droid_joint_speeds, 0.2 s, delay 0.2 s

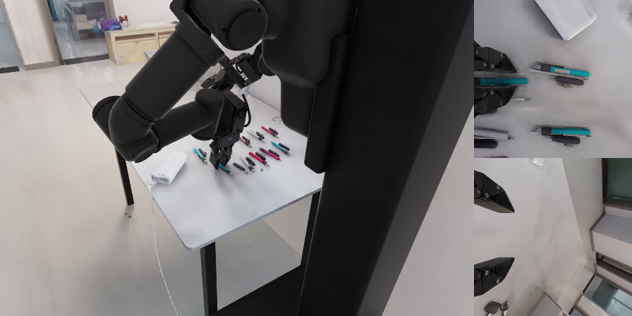R joints -30 -19 44 -105 -10 54 3, 580 30 155, 71 45 -54, 67 -66 34, 71. L joints -23 43 -68 -122 106 12 84, 292 101 16, 28 4 -96, 15 -99 0, 22. Camera -522 504 617, 73 -42 -54, -49 -87 1

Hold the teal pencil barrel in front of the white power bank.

[-0.34, 0.03, 0.45, 0.16, 0.14, 0.07, 0.28, 0.35, 0.00, 0.00, 0.00, -0.03, 0.00, -0.01, 0.02, 1.00]
